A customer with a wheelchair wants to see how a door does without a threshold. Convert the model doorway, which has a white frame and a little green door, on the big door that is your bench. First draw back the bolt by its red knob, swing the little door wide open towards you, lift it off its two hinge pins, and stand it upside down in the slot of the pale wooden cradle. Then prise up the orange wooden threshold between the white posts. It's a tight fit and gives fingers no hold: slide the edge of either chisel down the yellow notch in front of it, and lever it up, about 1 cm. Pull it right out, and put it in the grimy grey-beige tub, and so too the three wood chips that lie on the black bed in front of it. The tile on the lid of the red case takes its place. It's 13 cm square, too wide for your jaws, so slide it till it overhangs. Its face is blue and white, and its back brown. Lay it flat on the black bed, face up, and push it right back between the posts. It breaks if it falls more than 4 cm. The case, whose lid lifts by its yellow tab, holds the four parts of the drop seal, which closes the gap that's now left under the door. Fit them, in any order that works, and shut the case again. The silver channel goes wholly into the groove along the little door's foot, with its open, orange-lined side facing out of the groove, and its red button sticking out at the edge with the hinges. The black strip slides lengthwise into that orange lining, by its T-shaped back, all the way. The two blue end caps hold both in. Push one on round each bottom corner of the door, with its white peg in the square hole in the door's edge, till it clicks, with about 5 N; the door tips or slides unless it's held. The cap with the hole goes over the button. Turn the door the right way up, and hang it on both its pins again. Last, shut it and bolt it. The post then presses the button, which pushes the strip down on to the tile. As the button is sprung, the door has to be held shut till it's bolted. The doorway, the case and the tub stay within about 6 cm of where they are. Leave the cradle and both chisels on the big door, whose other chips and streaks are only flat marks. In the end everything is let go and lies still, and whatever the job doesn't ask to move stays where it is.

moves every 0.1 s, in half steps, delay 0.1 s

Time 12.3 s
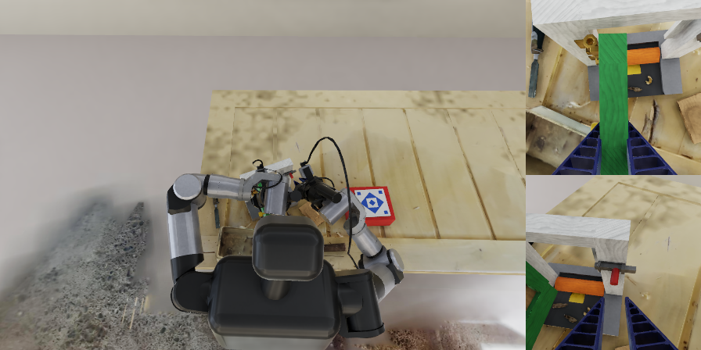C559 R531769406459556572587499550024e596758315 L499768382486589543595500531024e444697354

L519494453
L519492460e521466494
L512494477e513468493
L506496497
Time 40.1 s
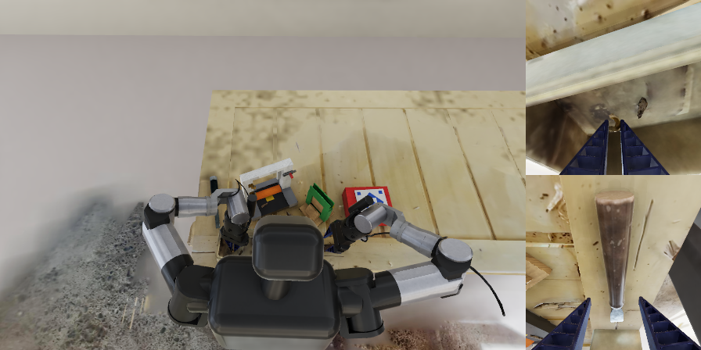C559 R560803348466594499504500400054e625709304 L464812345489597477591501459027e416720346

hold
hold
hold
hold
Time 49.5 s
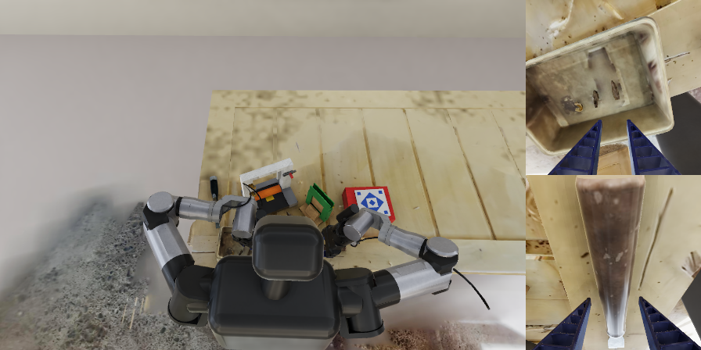C559 R555817347470595499504501400054e623719308 L480795343500600500591500459029e418718348

R500506498498500498460 L500490502
R502502500500500500460
R502502500500500500470
R502502498500500500470
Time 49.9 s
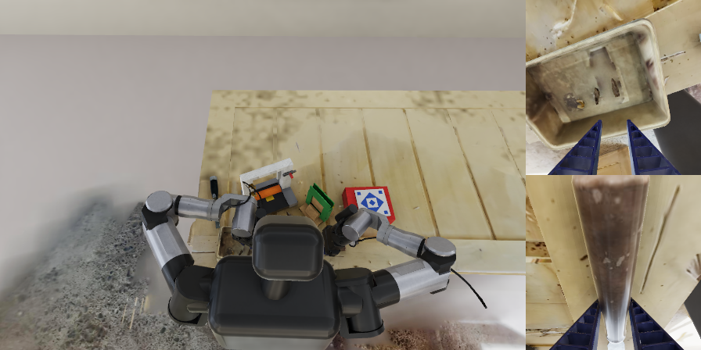C559 R555817347470596499505500400031e623720308 L480794343500600500591500459029e418717348

R502502498500500500470
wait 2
R502472498
R502442498
R499434506
R499442506
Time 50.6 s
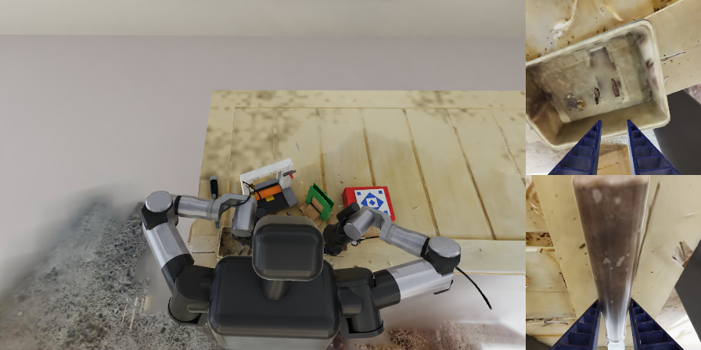C559 R555809346470595498504499400031e624716308 L480793343500600500591500459029e418716348

R501468504
R499488506
hold
hold
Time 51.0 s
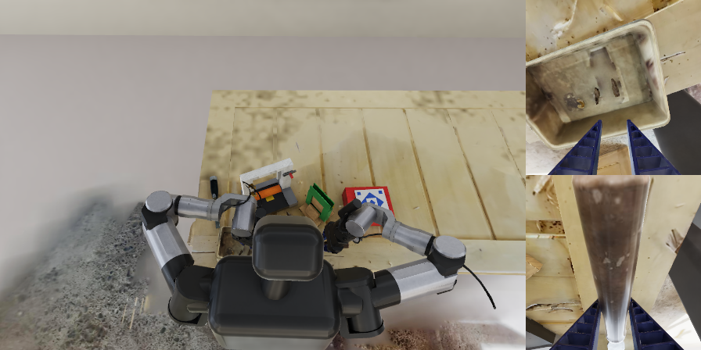C559 R555805347470596499505500400031e624713308 L480793343500600500591500459029e417716348

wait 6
R486488513495520493490 L504496530513504491518
R470478526489540488490 L508492560526510485518
R449464541488552482490 L510496592540514476510
R440458546483562477490 L512500614551518468500
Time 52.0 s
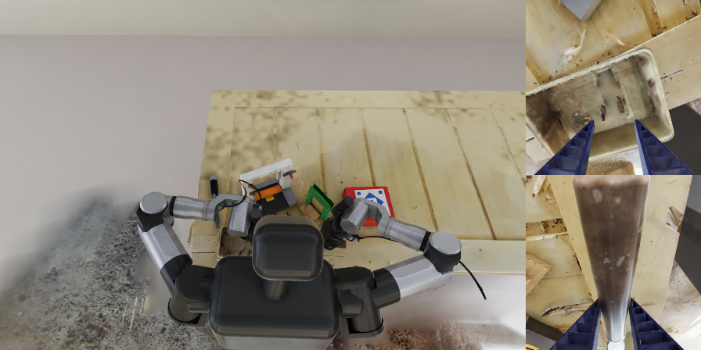C559 R550801351479598498477493403031e619716316 L482792356511598518588498453046e411716343

R426452549483564477490 L508514615553518467500
R426454551483566477490 L507526609551518470500e436546433
R424454548483566475490 L502538585540516474500e452554440
R421454546483566475490 L500540573532512477500
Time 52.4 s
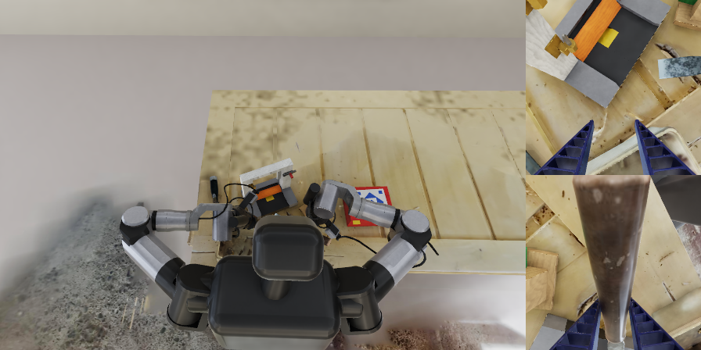C559 R537793359492599492436489424031e605720334 L485794378535581547581499442046e400720334

R429458542484558479490 L498534553524508485500
R440464538486550480490 L496530533515504491500
R456484537487536484490 L501516514507502497500
R466498535486522489490e426470527 L498508502
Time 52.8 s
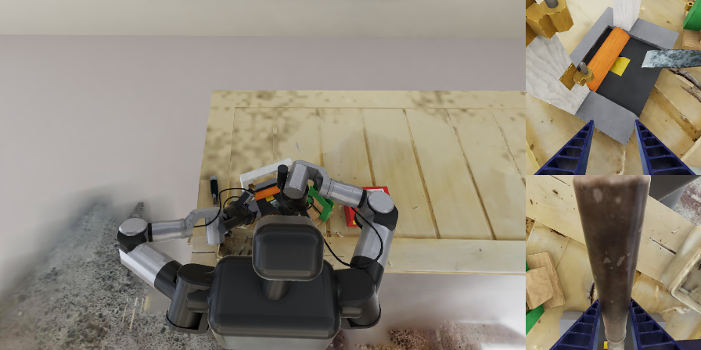C559 R521785368502598480410494458031e580717349 L485800388545569557578501437046e396727327

R484514534486512491490e438472518
R489518539489504494490
R496514523493502495490
R502504508
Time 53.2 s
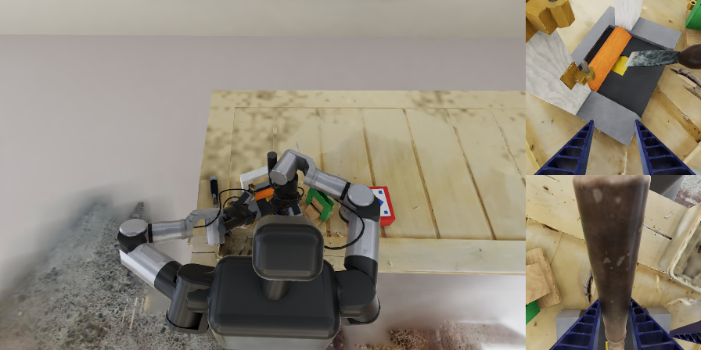C559 R518788373506596472407494463031e569715352 L485800388545568557578501437046e396728327

hold
hold
hold
R504502501
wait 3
R499510506
R494520509500498498490
R490524510499496496490
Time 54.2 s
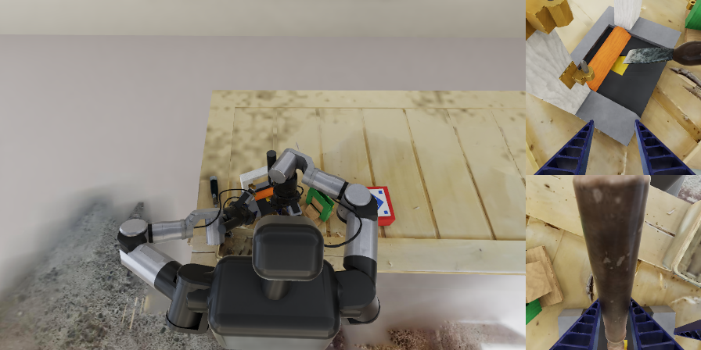C559 R518789375507596472407496462031e567715352 L485800388545568557578501437046e396728327

R490522512e472492503
R493514516e478484502
R495510517
R493510516
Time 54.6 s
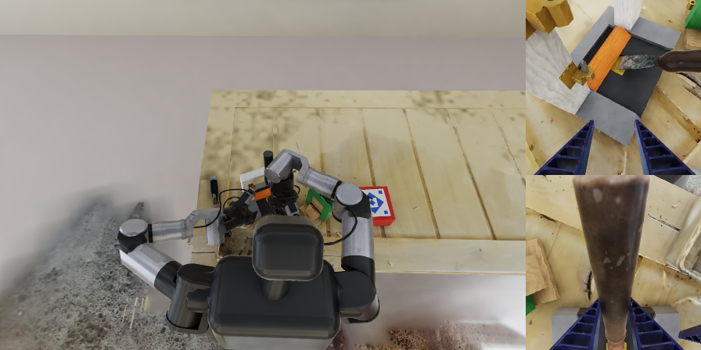C559 R516793377508596472408497462031e562714353 L485800388545568557578501437046e396728327

R491512516
R493512516
R493510516
R492510514
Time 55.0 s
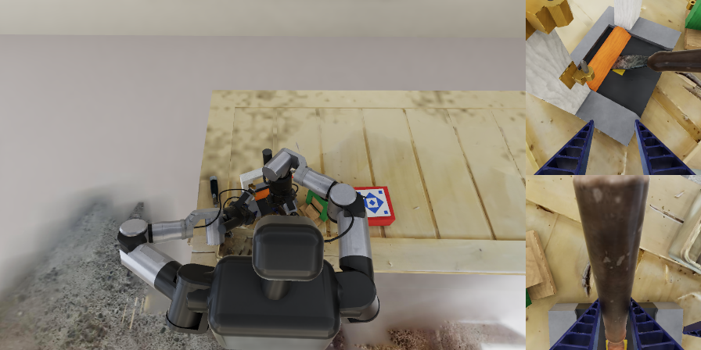C559 R515795380509596472408497461031e558715353 L485800388545568557578501437046e396728327

R492510514
R497516505511500504490e525490501
R501522494522500508490e567486501
R508526486526496507490
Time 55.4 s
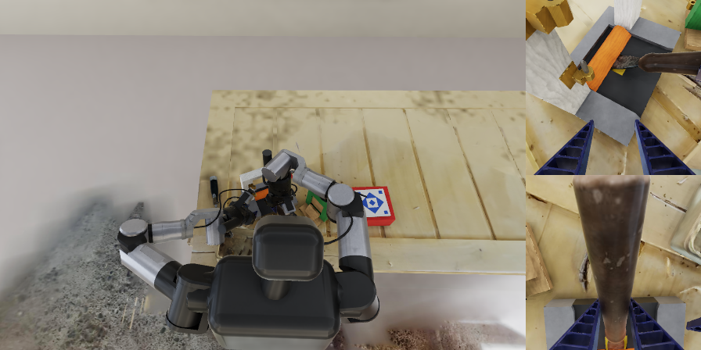C559 R514798382505598479407497463031e561715352 L485800388545568557578501437046e396728327

R505530483524496510490
R505532485524496510490
R505532485524498510490
R503532485524498510490
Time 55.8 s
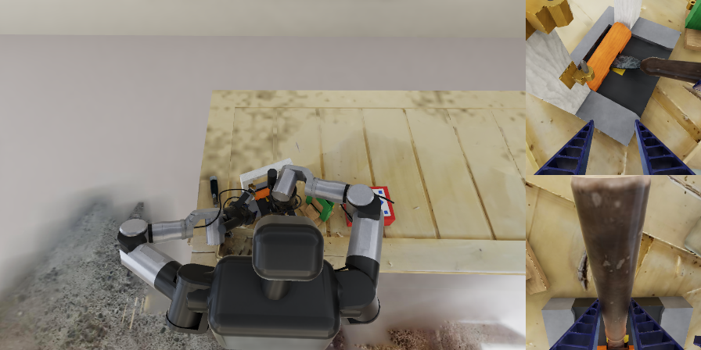C559 R515804380499600499408499461031e575715351 L485800388545568557578501437046e396728327

R503532485522496510490
R501528485520496508490
R499526486518498509490e537548479
R500516488509498504490e523544483
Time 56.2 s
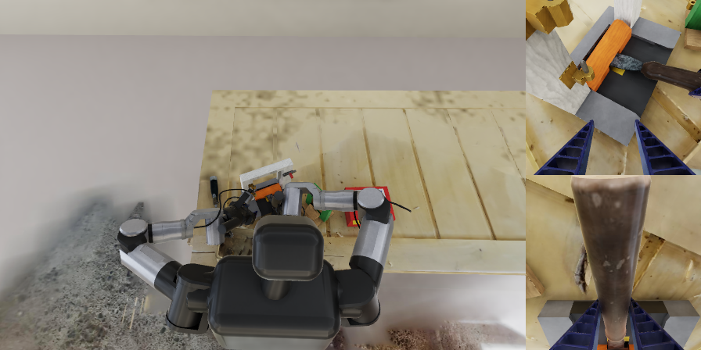C559 R516809379494599514408500460031e582717349 L485800388545568557578501437046e396728327

R498508488
R497502494
R497502494
R497502494
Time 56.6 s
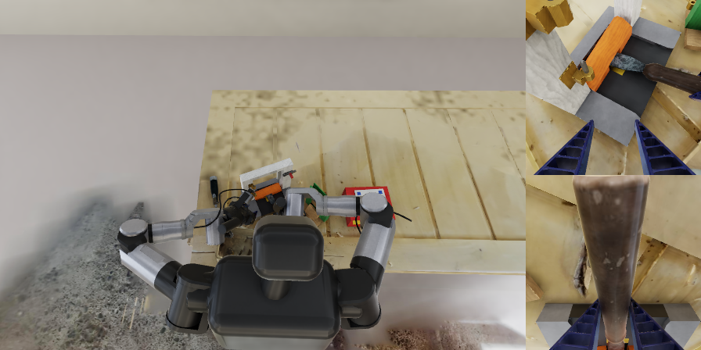C559 R516810378493598516408500460031e585722347 L485800388545568557578501437046e396728327

R497502494
R497502496
R497502496
R497502496
R497502496
R497502496
R497502496
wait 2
R504498487
R510494478496500501490
R516490477496500499490e520520486
R517486480497500496490e517528484
R517478480491498498490
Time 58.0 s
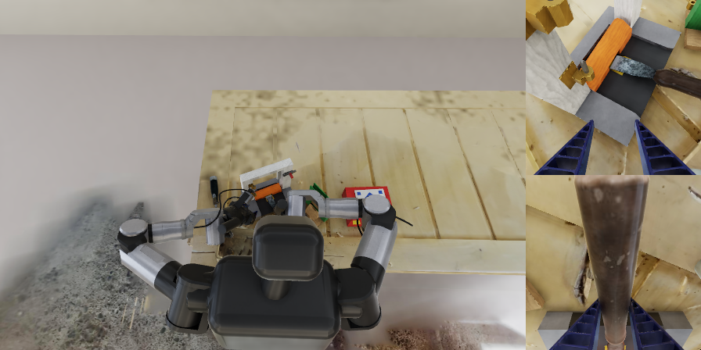C559 R518809372493599512409499459031e588723345 L485800388545568557578501437046e396728327

R523468481487494498490
R533456490490490500490
R533450493492484500490e534486485
R540466488500472502490e550496472
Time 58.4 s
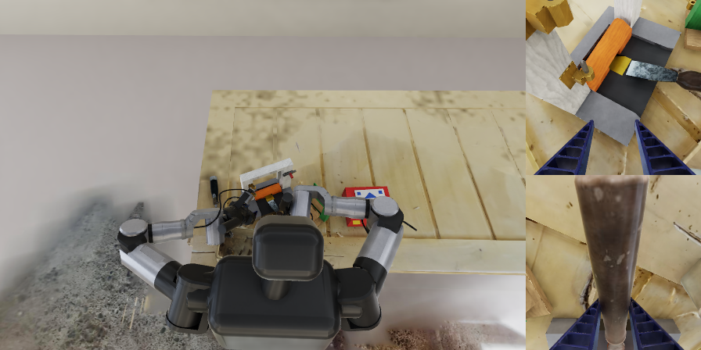C559 R523802368494600502413496451031e594722342 L485800388545568557578501437046e396728327

R544488475506464509490
R566506465508448511490
R580510460513434514490
R587518454513430514490
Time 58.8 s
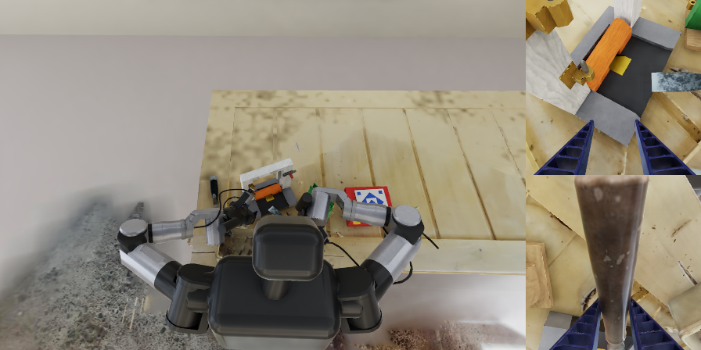C559 R533802362486599503434493425031e606719333 L485800388545568557578501437046e396728327

R582524451511430512490
R574526453510434510490 L524504495501504516500
R566526454510438508490 L547508491502510532500
R552522465507454505490e524492455 L576502503505518548500
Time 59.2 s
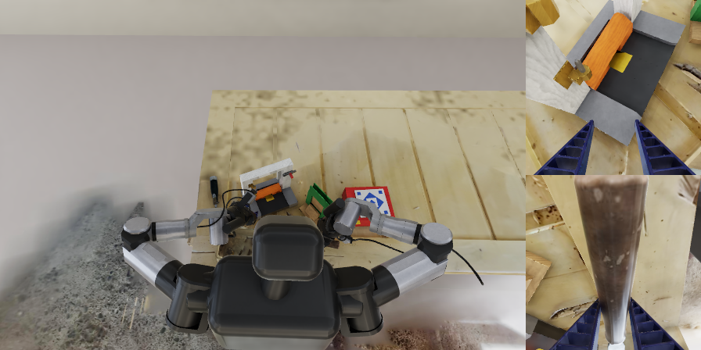C559 R548806351475597501483496402031e620714317 L487801388540572557577508436046e402729332

R540518476505466503490e514500469 L578504525508518562500
R522530490503480504490 L573498551508520564500
R515546501 L555496565506520564500
R506542501 L526494579505518556500e627480534
